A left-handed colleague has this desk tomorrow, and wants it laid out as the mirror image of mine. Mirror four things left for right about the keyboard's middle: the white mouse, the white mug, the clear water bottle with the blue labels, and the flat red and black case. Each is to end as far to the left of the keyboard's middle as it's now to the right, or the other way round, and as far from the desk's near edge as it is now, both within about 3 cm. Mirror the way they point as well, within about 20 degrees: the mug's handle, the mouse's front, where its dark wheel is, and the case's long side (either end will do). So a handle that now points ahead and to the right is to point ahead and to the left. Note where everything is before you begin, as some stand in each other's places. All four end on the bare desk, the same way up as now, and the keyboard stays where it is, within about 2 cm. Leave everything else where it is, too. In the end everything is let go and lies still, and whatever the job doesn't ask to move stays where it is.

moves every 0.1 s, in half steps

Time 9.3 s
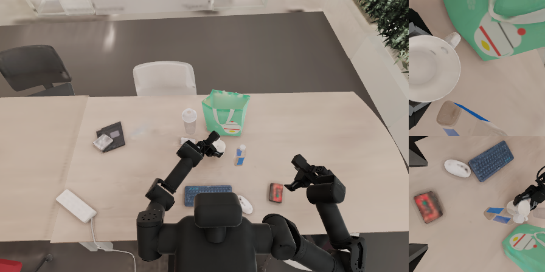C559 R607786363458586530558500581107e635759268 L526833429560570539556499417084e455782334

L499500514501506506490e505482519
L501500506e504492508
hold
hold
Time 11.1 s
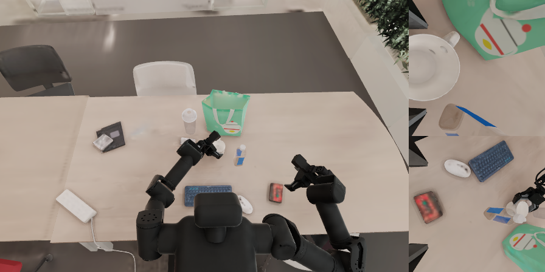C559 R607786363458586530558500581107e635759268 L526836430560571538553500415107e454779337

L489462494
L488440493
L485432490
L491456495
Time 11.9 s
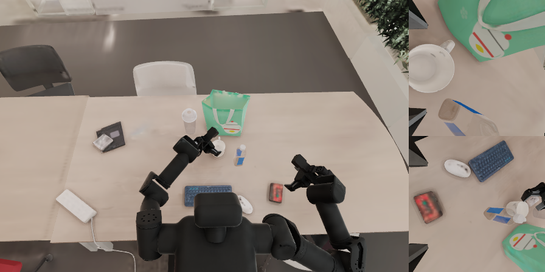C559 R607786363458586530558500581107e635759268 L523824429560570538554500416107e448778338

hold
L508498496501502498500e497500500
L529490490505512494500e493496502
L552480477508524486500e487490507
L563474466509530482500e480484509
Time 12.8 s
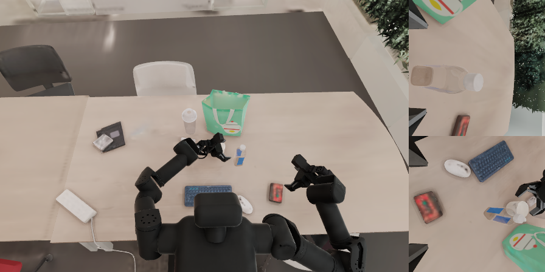C559 R607786363458586530558500581107e635759268 L543813415585549518521500402107e441773340

L513484464504520485500e482486506
L502492481502510491500e489490504
L499498494e496496502
hold
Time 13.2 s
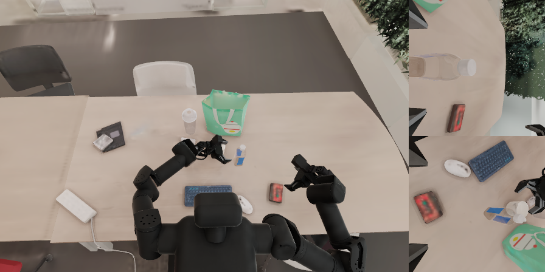C559 R607786363458586530558500581107e634759268 L544812411589543513514500401107e439772341

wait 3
R500502503e500502500
R505508507503508503500e495508496
R510520513506516505500e488520490
R513532516508522506500e477534484
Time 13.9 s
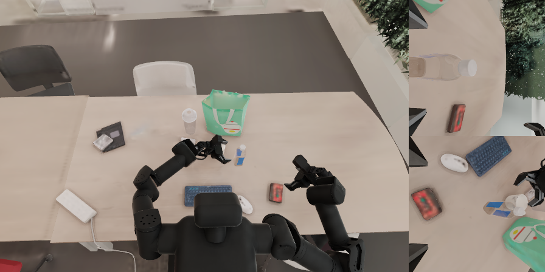C559 R609789365460584536564498577107e633762267 L544812411589543513514500401107e439772341

R515542520509528508500e468544482
R521548522512536507500e461550479
R522556520511540509500e452554477
R519564515510542510500e445558476
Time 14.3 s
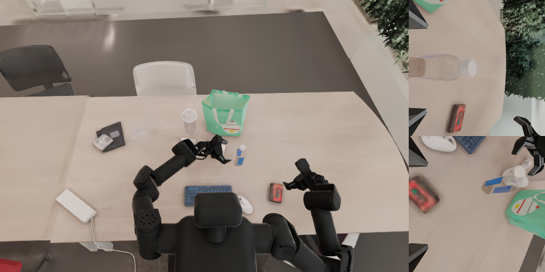C559 R614799369469579553582495556107e624771263 L544812411589543513514500401107e439772341

R517572511508544509500e436560477
R515578504505546509500e429560479
R508580499504546508500e424558483
R501582493501546508500e420554487
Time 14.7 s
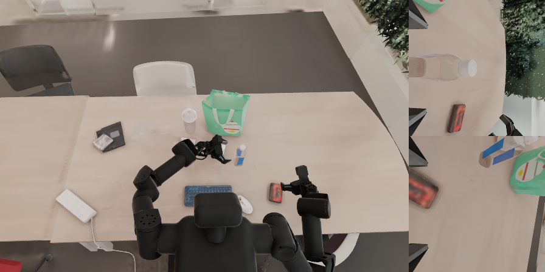C559 R619814370487576564597496525107e611783259 L544812411589543513514500401107e439772341

R489582488497542507500e419550492
R483578483495540506500e420544497
R475570483493536505500e420538497
R469564481492532507500e425532501
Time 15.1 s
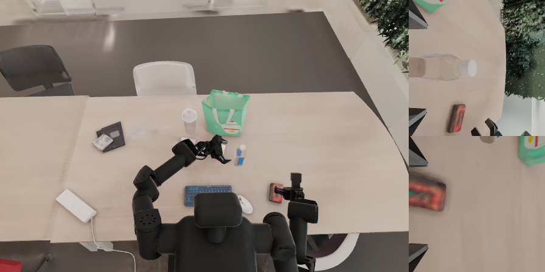C559 R617830366503578562600498496107e595791257 L544812411589543513514500401107e439772341

R467554484493526505500e431526503
R466546485493522505500e438520504
R467538487493518502500e449514506
R473526492495512503500e463510504
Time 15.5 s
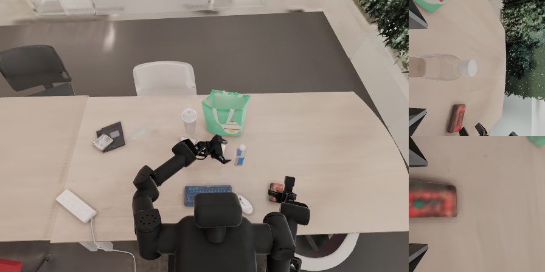C559 R612839362512581557598499481107e584794258 L544812411589543513514500401107e439772341

R481514495497506503500e478506505
R490506500e490504502
R495502503
R496500502
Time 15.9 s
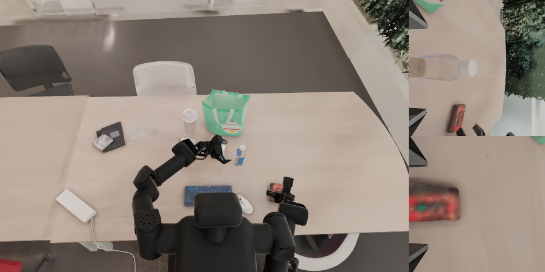C559 R610840362512582556598499479107e582795258 L544812411589543513514500401107e439772341

R496500502
R496500502
R496500502
R496500502
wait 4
R500508503 L510508500
R499516504 L519514502
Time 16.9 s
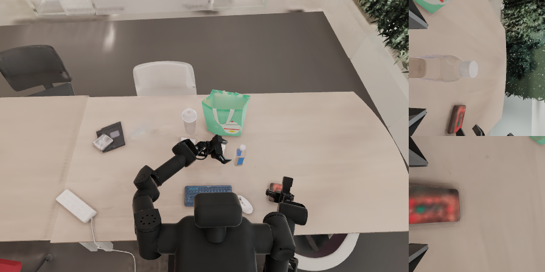C559 R610841362512582556598500480107e581795258 L545813412589543513515500401107e440772341

R500520503 L527518501
R502520504499502502500 L527518501499502502500
R503520503e519494495 L527518501
R502518504e525492494 L527516501
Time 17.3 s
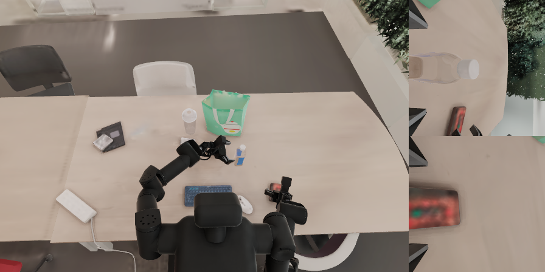C559 R609844364511582556598501479107e582795258 L550816413589544513514500401107e446772342

R508518499 L527516501
R503520500 L527518501
R503518503498502499495 L527518501500502500481
R504516501498502499495e525492494 L526516500500502500481
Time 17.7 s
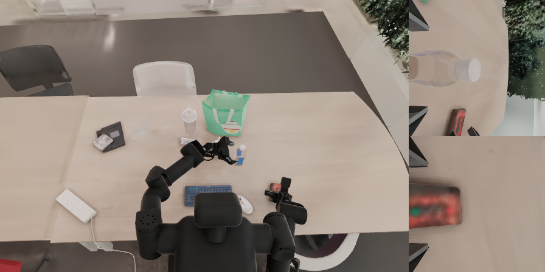C559 R609848364512582556598501478105e584794258 L554820413589544512514500401098e452772343

R502514504e532490492 L527516501500500500485
R508512496 L518508499
R504514498 L517508498e517490508
R504514501 L519512502e524488509
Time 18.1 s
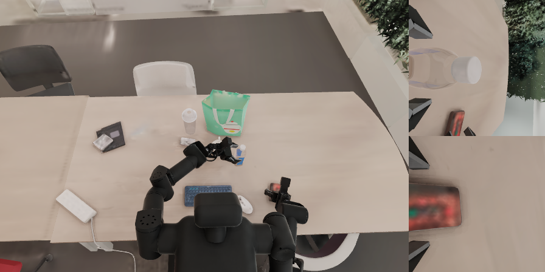C559 R610850365512582556597501478102e588793258 L558822414589544513514499401088e457772343

R503510500500500500460e517492495 L516510500502502501460
R503504500501500498460e517494495 L507502498500502500460
R507504495500500497460 L501498498500502500460
R501504496498500499460 L504496498501502498460
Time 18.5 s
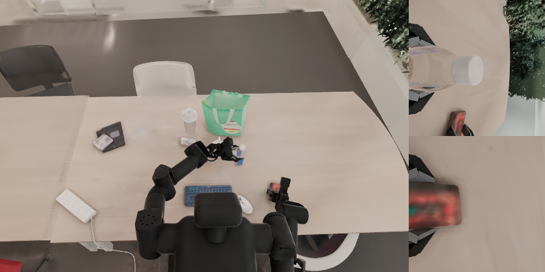C559 R610850365512582557597501477071e590793257 L559823414589544512514500401059e459771344

R501504496498500499460 L504498498501500498460
R501504496498498499460 L504498498500500500460
R501504496497498500460 L503498497500502500460
R501484496 L501480498
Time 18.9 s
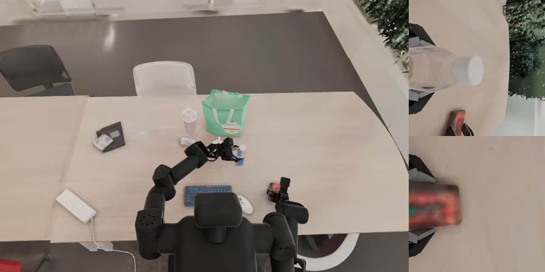C559 R610850365512582556598500478071e590793257 L559823413589544512513499401059e458771344

R503466497 L502462501
R497440500 L497440495
R491424498 L490430487
R474430484e498492480 L481436467
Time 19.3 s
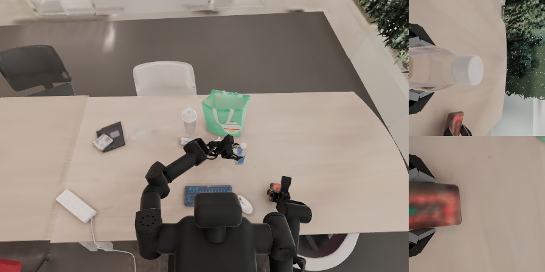C559 R607840362511583554598501478071e589793257 L558812411589544512513500401059e451769345

R464440474506502499490e493488467 L475444452
R480470477 L483470466
R495486493 L494490488
R503494503
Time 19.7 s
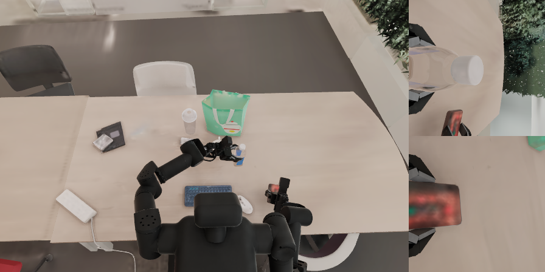C559 R604835358512583555598501478071e588792253 L556806406589544512513500401059e443769344

R502494504
R502494504
R502494504
R502494504
R500496503
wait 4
L504498498500498500490e500504497
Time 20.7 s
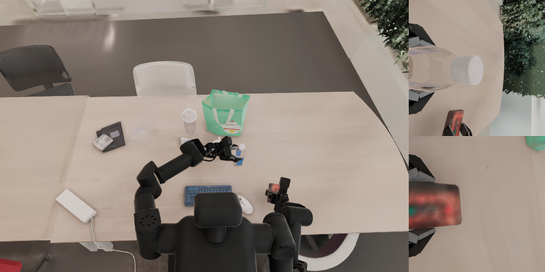C559 R604835359512582556597501478071e588792253 L555807406589544512513500401059e442769344

L511490499499492494490e502514491
L520476498499484489490e503528480
L521464499498476486490e508542468
L516450505499470482490e509554456
